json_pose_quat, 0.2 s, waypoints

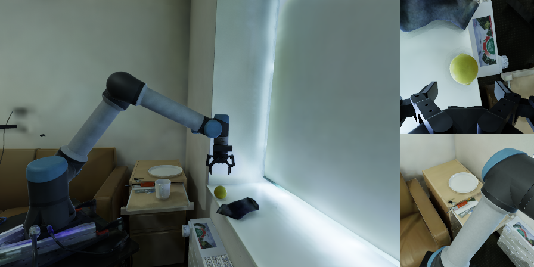R 641 -328 189, 0 0 -100, -63 78 0, 85. Camera -222 -850 523, 79 60 -13, 61 -79 2
{"arm": {"position": [0.641, -0.328, 0.189], "rotation": [0.002, 0.331, -0.943, 0.000], "gripper": 0.085}}

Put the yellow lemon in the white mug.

{"arm": {"position": [0.643, -0.332, 0.149], "rotation": [0.002, 0.432, -0.902, 0.001]}}
